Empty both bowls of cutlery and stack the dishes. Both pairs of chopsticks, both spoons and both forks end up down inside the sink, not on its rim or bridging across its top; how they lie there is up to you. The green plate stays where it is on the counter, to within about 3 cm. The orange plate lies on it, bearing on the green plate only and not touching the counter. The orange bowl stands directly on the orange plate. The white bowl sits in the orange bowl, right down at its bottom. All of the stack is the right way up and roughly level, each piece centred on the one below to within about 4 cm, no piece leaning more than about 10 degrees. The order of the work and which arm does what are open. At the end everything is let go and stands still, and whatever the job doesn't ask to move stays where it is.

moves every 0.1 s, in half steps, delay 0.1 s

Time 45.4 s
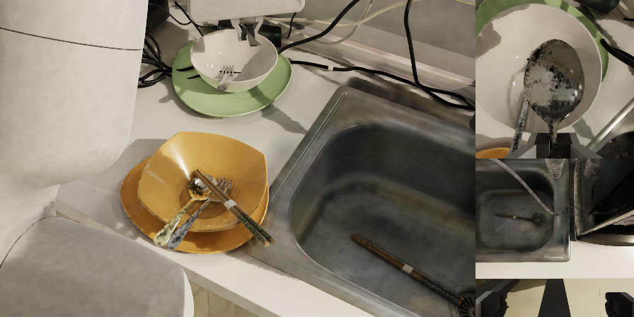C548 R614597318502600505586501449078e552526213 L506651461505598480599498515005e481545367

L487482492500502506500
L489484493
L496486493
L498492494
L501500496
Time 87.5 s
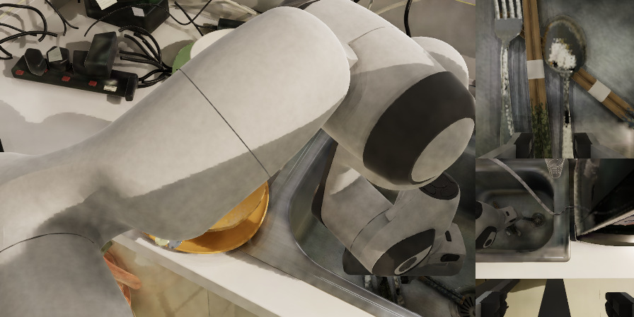C548 R614597317502600505586501449078e552526213 L574730385499600502600501499030e529582351

hold
L477456507
L453416517
L430374524
L409342525
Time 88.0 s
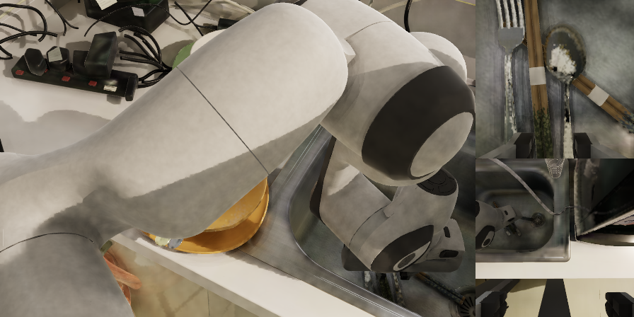C548 R614597317502600505586501449078e552526213 L571723389501600503600499499030e526575352

L423366510
L426358499
L429354489
L432340484495500504500
L444372482495500504500
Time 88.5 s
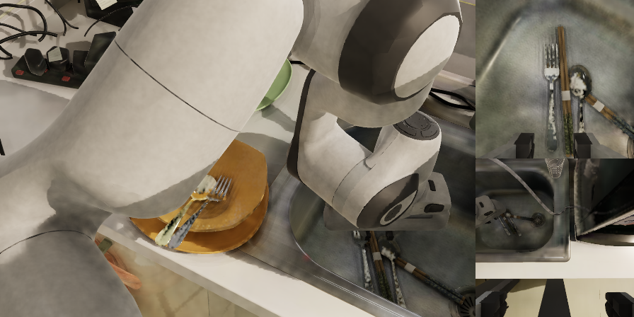C548 R614597317502600505586501449078e552526213 L563702394502600504600499499030e517558352

L441362481
L424366478496502506500
L402360477496504506500
L410392476495504504500
L405408474491512505500
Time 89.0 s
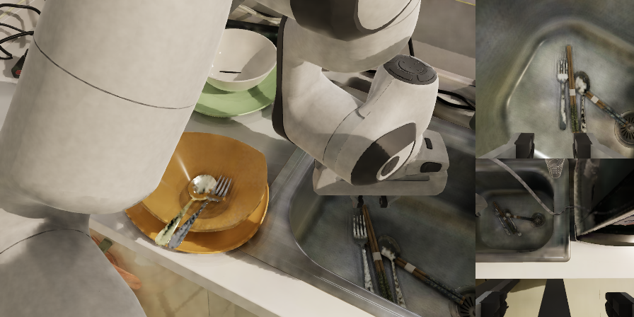C548 R614597317502600505586501449078e552526213 L555681395501600503600499499030e506541346

L404428470485518507500
L399440467481522506496
L397442468481524506500
L393444467482522504500
L390446466482522504500
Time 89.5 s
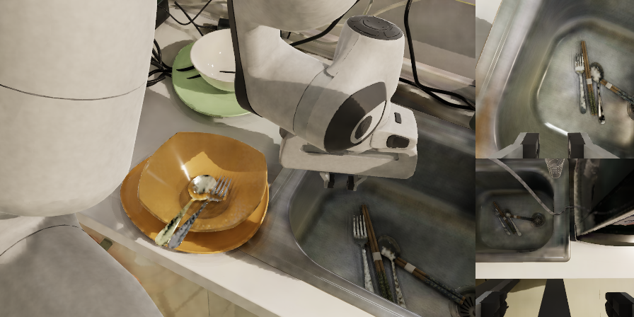C548 R614597317502600505586501449078e552526213 L538671394498600493599501484024e492530342

L389448462483522505500
L391450461483522505500
L391452461485522505496
L391454461484522503500
L389460462482522504495
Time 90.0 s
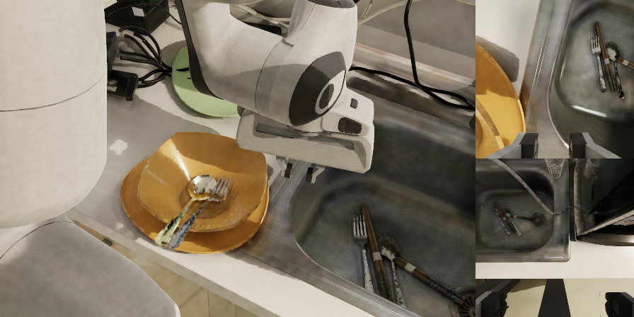C548 R614597317502600505586501449078e552526213 L522665392494599485596501471016e483525339

L385466463483522505500
L386476465485518505500
L390484466489514506500
L410488468493510504500
L423494468497508505500
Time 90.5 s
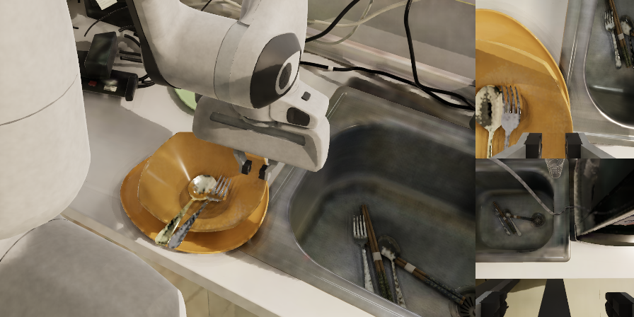C548 R614597317502600505586501449078e552526213 L506662390492597477593499462018e477522335

L432498471497506505500
L439500473499506504500
L444500476501504504500
L448498477502504506500
L455496477502504506500
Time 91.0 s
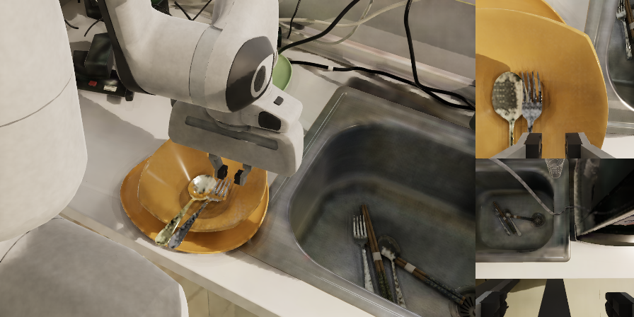C548 R614597317502600505586501449078e552526213 L498664389492597476592498461018e475522335

L459496477501504504500
L462498479
L460500479
L462500479
L466498479
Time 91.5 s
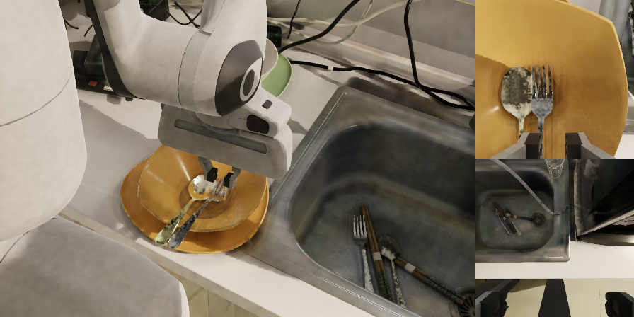C548 R614597317502600505586501449078e552526213 L494665389492597476592498461018e474522335

L472496479502504506500
L477496480502504506500
L479494481
L482494483
L487492487
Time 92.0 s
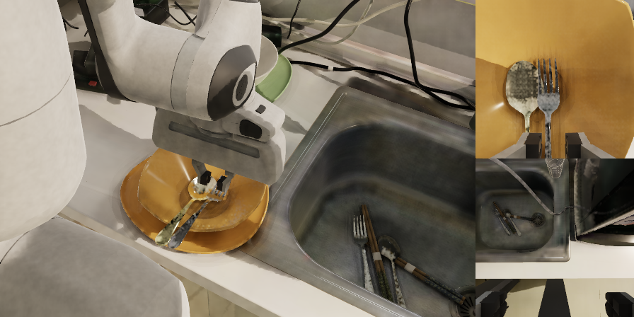C548 R614597317502600505586501449078e552526213 L492665387489596476591500458018e473521335

L493492492
L499494496
hold
hold
L503504503
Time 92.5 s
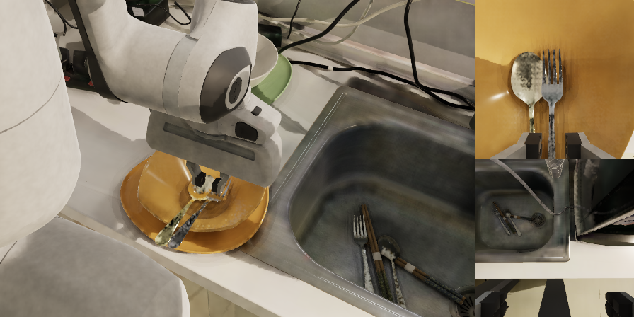C548 R614597317502600505586501449078e552526213 L491664386489597477591501459018e472521334

L503504503
L503504503
L503504503
L503504503
L503504503
L503504503
L503504503
L501532496
L498560488
L498566486
L496564482
L497550484
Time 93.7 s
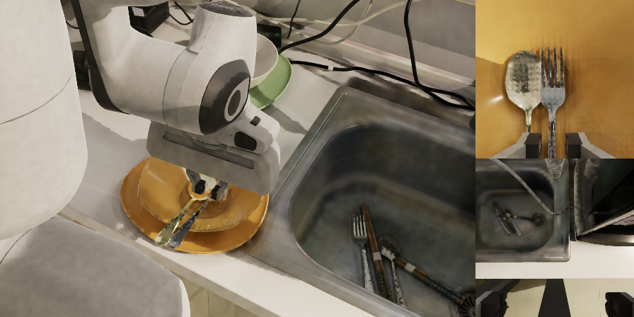C548 R614597317502600505586501449078e552526213 L490671385489597477591501459018e474522337

L500536487
L502520493
L503514495
L502512493499498498495
L502512493499498498495
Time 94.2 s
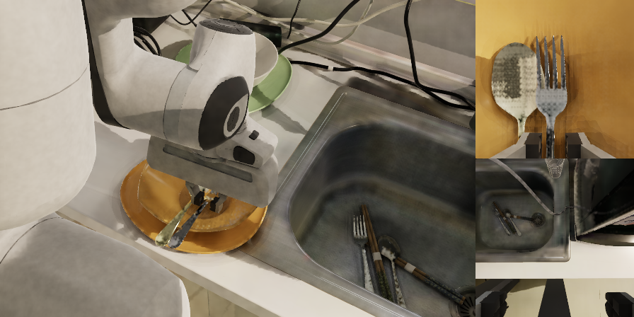C548 R614597317502600505586501449078e552526213 L490674384488597477591501459015e476524341

L502512493499498498494
L502510493499498498495
L502508493499498498495
L503506495499498498495
L503506495499498498495
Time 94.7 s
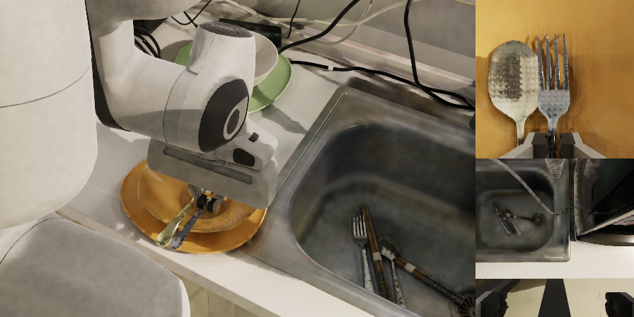C548 R614597317502600505586501449078e552526213 L490675384489597477591501459009e476525342

L501506496499500498495
L501506496499500498506
L501506496
L501488496
L501470496
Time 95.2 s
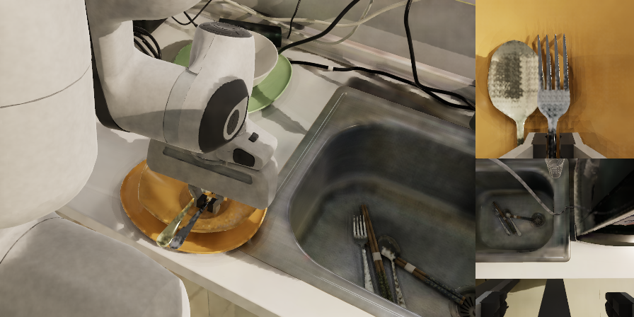C548 R614597317502600505586501449078e552526213 L490675384489597477591501460009e475524340

L500420494
L500372494
L501362496
L499370498
L496408493
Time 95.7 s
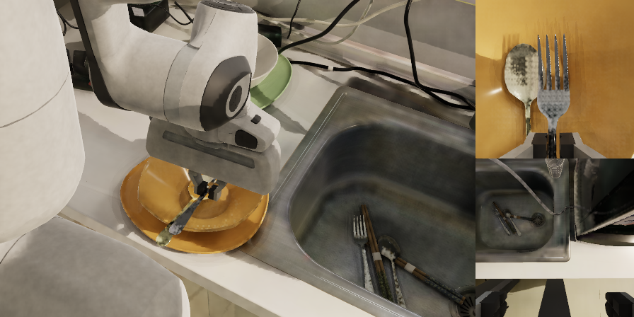C548 R614597317502600505586501449078e552526213 L491660385489597476591500460009e472520332

L492446488
L491472484
L489482487
L493484490
L494482494
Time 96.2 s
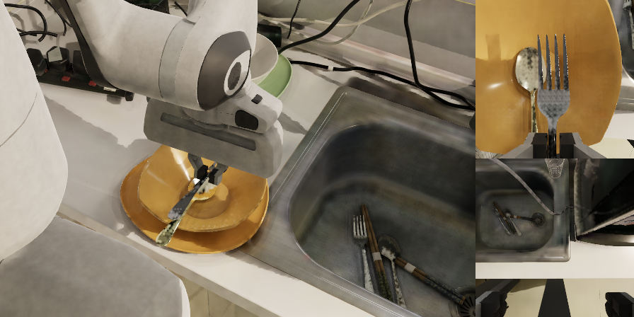C548 R614597317502600505586501449078e552526213 L491658384490597477591500460009e468518325

L494482496
L494482496
L495486497
L495492497
L494498500
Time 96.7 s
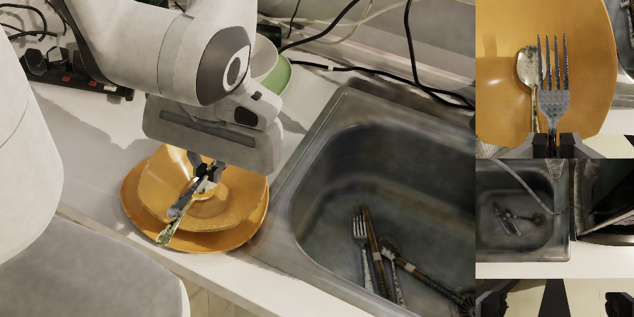C548 R614597317502600505586501449078e552526213 L491655383490597477591500459009e467517322

L496502501
L497504503
L499504503
L499504503
L501504502
L501504502
L501504502
L501504502
L501504502
L532506507502500499500
L560510510506500498500
L588512514510500497500
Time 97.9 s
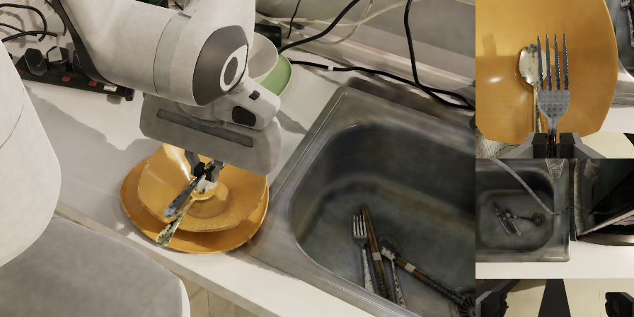C548 R614597317502600505586501449078e552526213 L491655383490597478591501459009e468517322

L610516517511500494500
L619520518510500493500
L619522518508500491500
L617526519508498491500
L616528520508498491500
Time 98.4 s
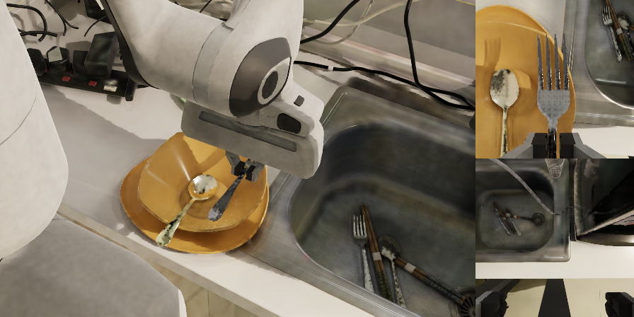C548 R614597317502600505586501449078e552526213 L508657385491599486591502458009e473519326

L616532520508498491500
L616536520508498491500
L615540518508498491500
L613544518508498491500
L613548518508498493500
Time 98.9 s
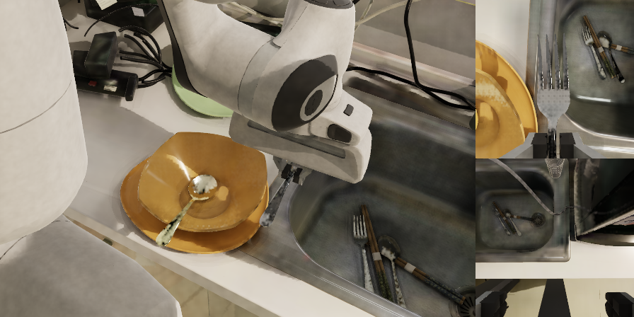C548 R614597317502600505586501449078e552526213 L527662388495600494591501458009e482523334

L611550519508498493500
L607554518508500493500
L605558519508500493500
L600566516509502495500
L595572516511502494500
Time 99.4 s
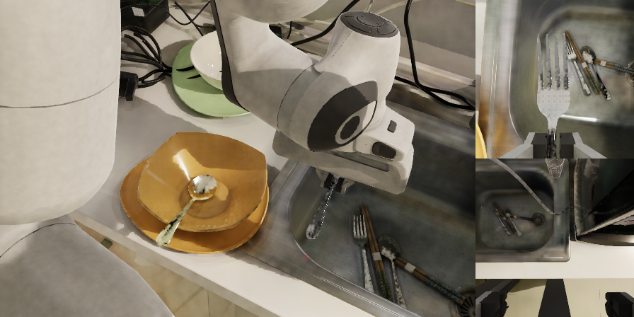C548 R614597317502600505586501449078e552526213 L542669389499600498591501459009e492529341

L586582514509500495500
L578588515506500498500
L567596512
L561598512
L552602511
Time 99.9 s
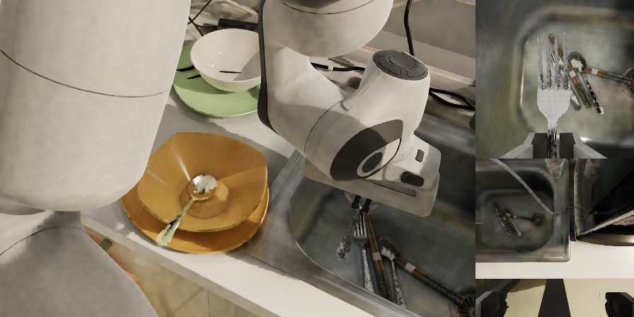C548 R614597317502600505586501449078e552526213 L553684389500600501591501458009e504540348

L547604508
L545606504
L547604504
L559598502
L570594501
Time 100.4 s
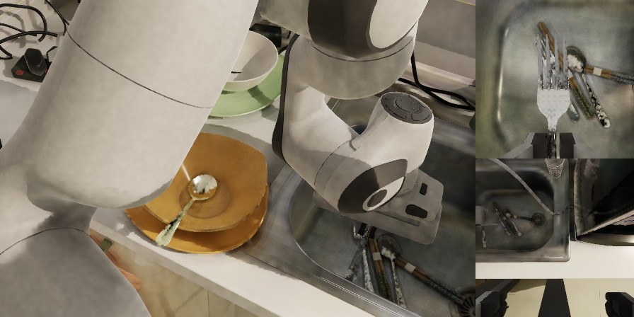C548 R614597317502600505586501449078e552526213 L558701388499600501591501458009e514554353

L584584498
L594576497
L599568495
L601564495
L599562494
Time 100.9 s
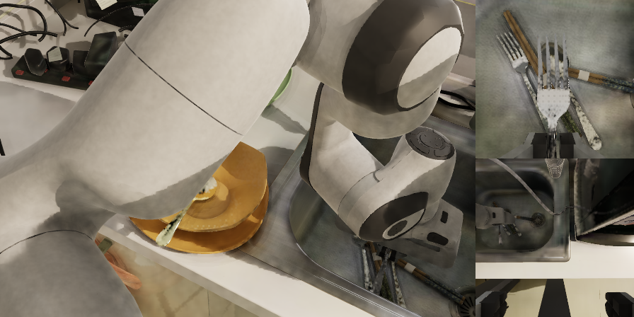C548 R614597317502600505586501449078e552526213 L571714386500600501591501458009e523567353

L593558495
L577548498
L565544500
L553540502
L547536502
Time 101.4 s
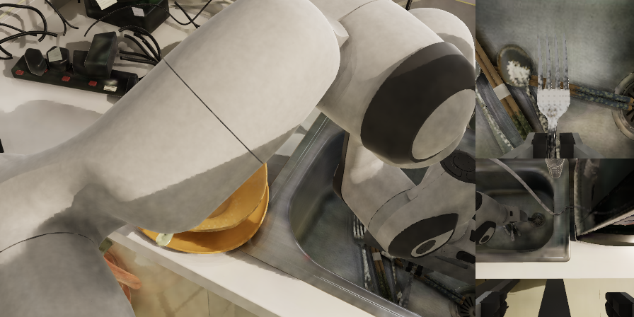C548 R614597317502600505586501449078e552526213 L583722384500600502590501457009e528577351

L538528500
L532526500
L527524500
L523524501
L523526501
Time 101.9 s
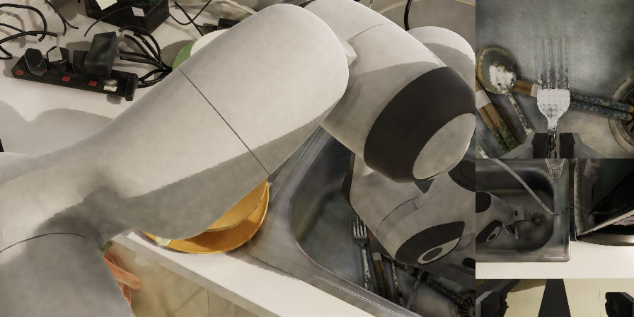C548 R614597317502600505586501449078e552526213 L585726384500600502590501457009e530582351

L523526499
L523522499
L521518500
L521514500
L519510500
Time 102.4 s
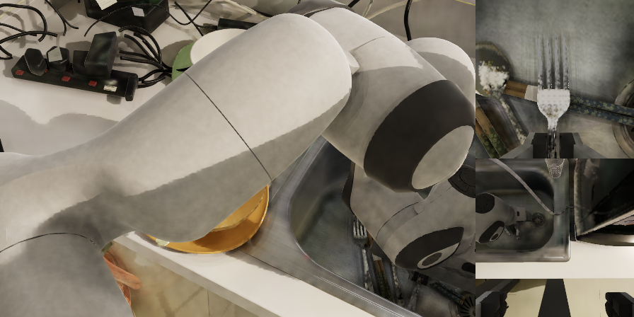C548 R614597317502600505586501449078e552526213 L586729384500600502590501457009e530585351

L519506500
L519506500499496498524
L518504498499496498524
L515504500499498498516
L510506499
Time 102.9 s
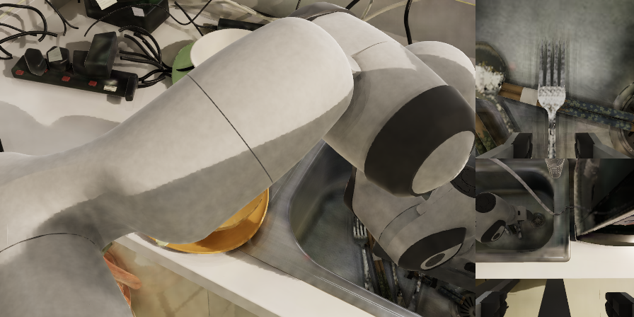C548 R614597317502600505586501449078e552526213 L588729384500600502591501459034e531586350

L504504501
hold
L497500503
L496498501
hold
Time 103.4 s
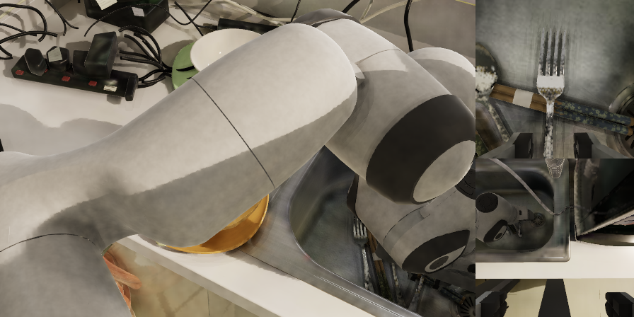C548 R614597317502600505586501449078e552526213 L589730384500600502591501459032e531587350

hold
hold
hold
L476478504
L456460508
L435442513
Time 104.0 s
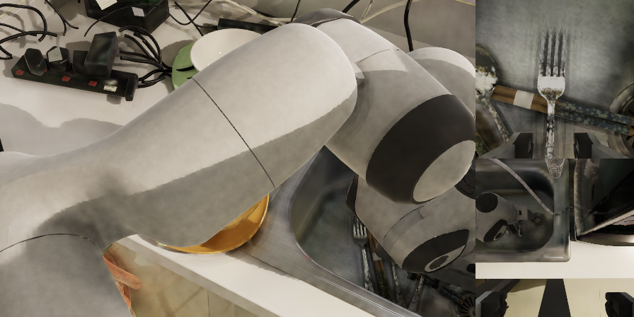C548 R614597318502600505586501449078e552526213 L587729385500600502591501458032e530584351

L418424514
L411414510
L409408504
L410408500
L409410498
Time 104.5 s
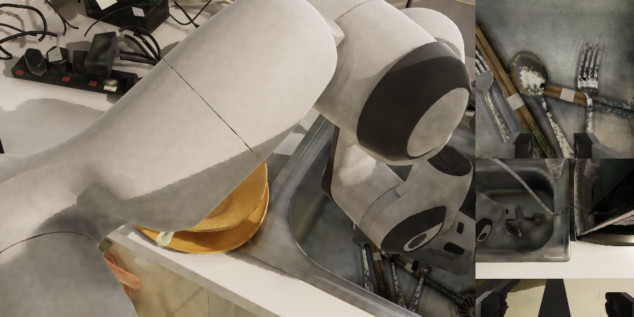C548 R614597318502600505586501449078e552526213 L574718390500600502591501459032e524572353

L403390500
L398372501
L408346500
L432374492
L443364485
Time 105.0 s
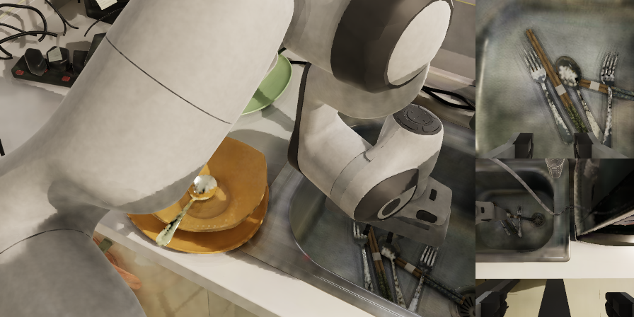C548 R614597318502600505586501449078e552526213 L562701394501600503591500459032e515556353

L438362478
L425352476
L410366474494502502500
L400386471493500504500
L395412468491498505500
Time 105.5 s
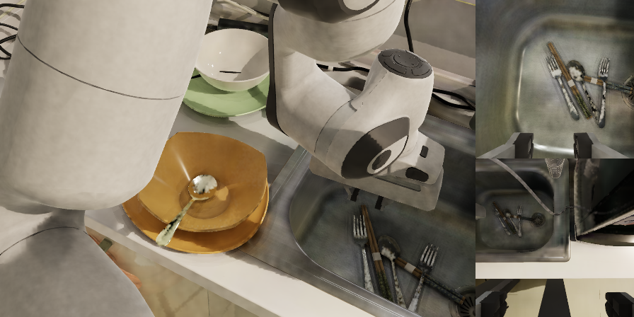C548 R614597318502600505586501449078e552526213 L550677394500600501591501459032e501538347

L394432465489498504500
L396446464487498504500
L396452464487498504500
L395456467489496504500
L397458466489496504500
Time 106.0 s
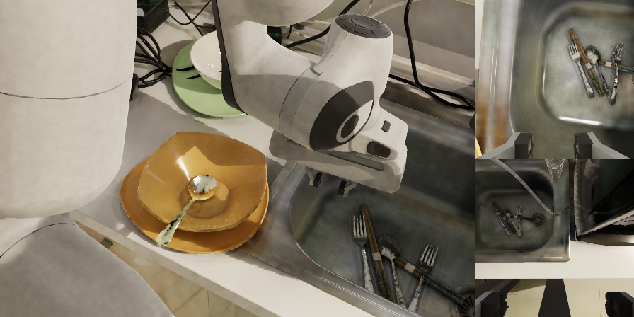C548 R614597318502600505586501449078e552526213 L535670392497600493592500461032e489529342

L396458464490496503496
L396458464490496503500
L396458464490498503500
L394458465491498505500
L393460467491496505500
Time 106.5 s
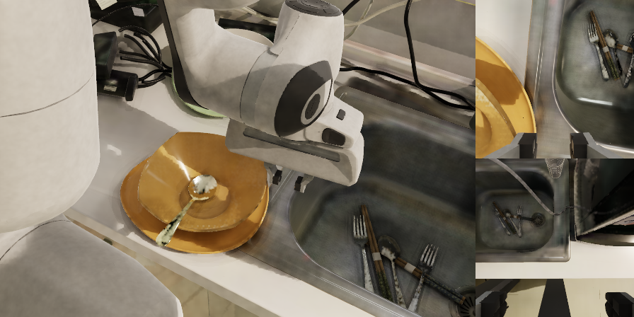C548 R614597318502600505586501449078e552526213 L518665388495599486593500463026e481523336

L391462468491496505500
L391468468491496505500
L391472468489496506500
L395480468493498504500
L403486472
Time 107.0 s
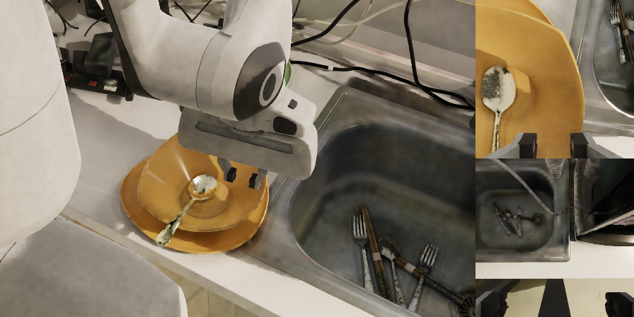C548 R614597318502600505586501449078e552526213 L500661386493597478594499466026e473520330

L416490474
L427494475
L440496475
L447496479
L454498481
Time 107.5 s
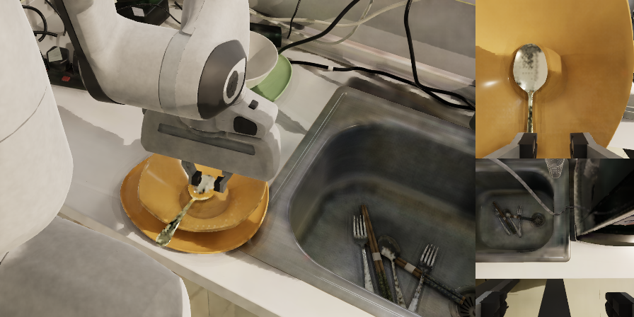C548 R614597318502600505586501449078e552526213 L489661383493597476594499467026e470519328

L459498484
L462498485
L463498484
L468496485
L470496486
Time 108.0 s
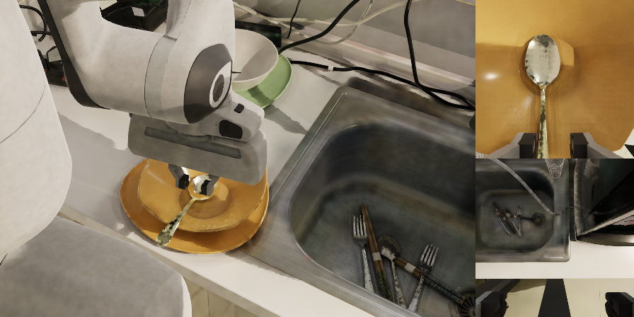C548 R614597318502600505586501449078e552526213 L485662383493597476594499467026e468519328

L472496486
L475496487
L477494486
L479494488
L481494487
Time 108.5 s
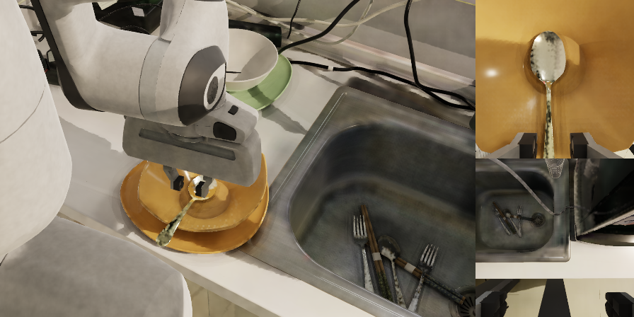C548 R614597318502600505586501449078e552526213 L484662383493597476594499467026e468519328

L484494488
L484494488
L486494488
L491494490
L496494495
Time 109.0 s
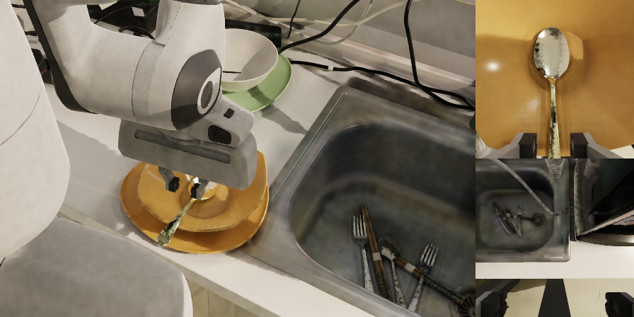C548 R614597318502600505586501449078e552526213 L482662381492597478594500465026e467518326

hold
hold
L503502501
L503504501
L503504501
